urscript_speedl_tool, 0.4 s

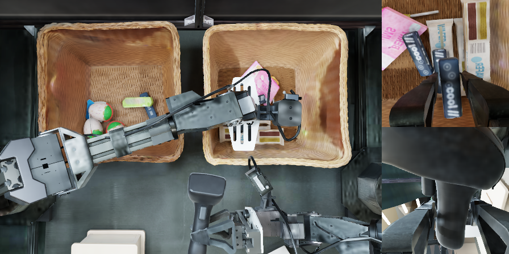R 11 560 -168, -100 2 -1, 2 100 -1, 37. L 134 704 58, 34 94 0, 0 1 -100, 24. Camera 801, 0 100 5, 100 0 0

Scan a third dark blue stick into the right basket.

speedl(in_tool([0.000, 0.000, 0.000, 0.00, 0.00, 0.00]), a=5) # right
rq_move(255) # right
speedl(in_tool([-0.007, -0.017, -0.104, 0.02, -0.02, -0.01]), a=5) # left
rq_move(98) # left
